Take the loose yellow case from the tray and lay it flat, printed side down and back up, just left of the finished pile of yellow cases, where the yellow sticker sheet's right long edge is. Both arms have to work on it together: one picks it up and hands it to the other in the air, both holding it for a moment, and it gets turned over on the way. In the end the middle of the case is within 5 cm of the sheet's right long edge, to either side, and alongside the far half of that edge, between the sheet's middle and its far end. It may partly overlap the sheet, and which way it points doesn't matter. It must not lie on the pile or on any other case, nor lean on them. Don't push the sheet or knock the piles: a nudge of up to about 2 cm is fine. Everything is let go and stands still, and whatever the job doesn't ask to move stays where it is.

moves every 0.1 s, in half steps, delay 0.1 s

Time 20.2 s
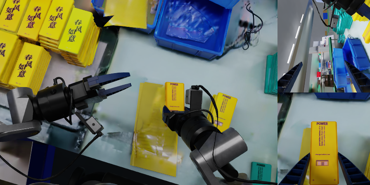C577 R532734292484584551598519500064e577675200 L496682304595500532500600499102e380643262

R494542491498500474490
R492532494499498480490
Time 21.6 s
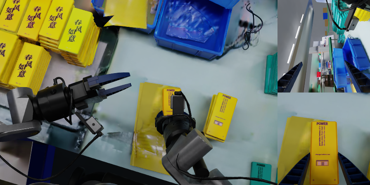C577 R531746290500586550600501499064e573676206 L496682304595500532500600499102e380643262

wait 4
R500506500
R500510500
R501514498
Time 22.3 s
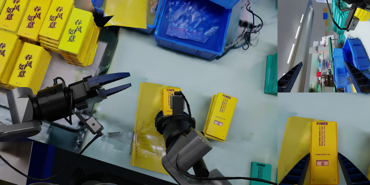C577 R531747290500586551600501499064e573676206 L496682304595500532500600499102e380643262

R500512498
R497514497
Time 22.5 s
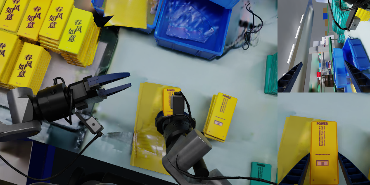C577 R532748291500586551600501499064e573676206 L496682304595500532500600499102e380643262

R500500500
R500500500
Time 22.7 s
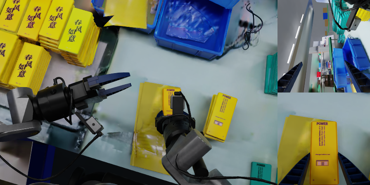C577 R532748291500586551600501499064e573676206 L496682304595500532500600499102e380643262

hold
hold
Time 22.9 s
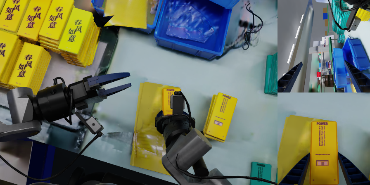C577 R531748291500586551600501499064e573676206 L496682304595500532500600499102e380643262

hold
R500502500502500500518
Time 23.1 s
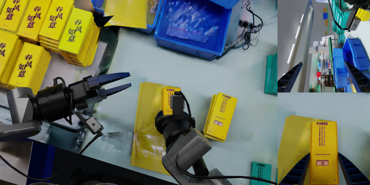C577 R531748291500586551600501499064e573676206 L496682304595500532500600499102e380643262

R500502500502500500518
R499504496498500500513
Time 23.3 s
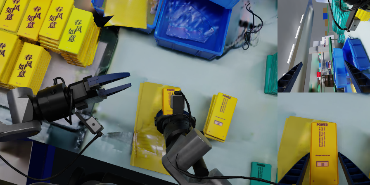C577 R532748291500586552600500500074e573676206 L496682304595500532500600499102e380643262

R499502496
hold
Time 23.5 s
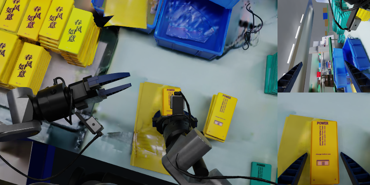C577 R531748291499586551600501499081e573676206 L496682304595500532500600499102e380643262

hold
hold
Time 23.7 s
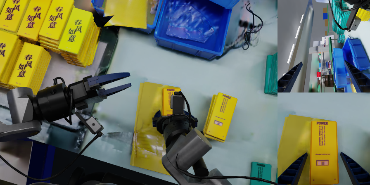C577 R532748291500586551600501499081e573676206 L496682304595500532500600499102e380643262

R499480494500500500507
R499462488500500500507
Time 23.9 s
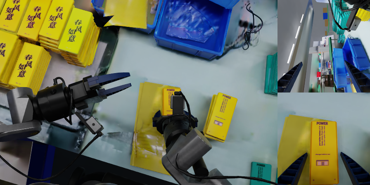C577 R532747291500586551600501500082e573676206 L496682304595500532500600499102e380643262

R502438481
R502420475
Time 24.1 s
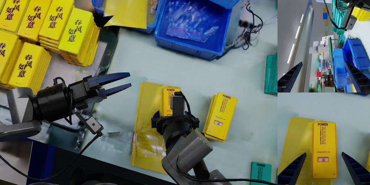C577 R531742289500586551600500500087e574676206 L496682304595500532500600499102e380643262

R499418478
R499426480
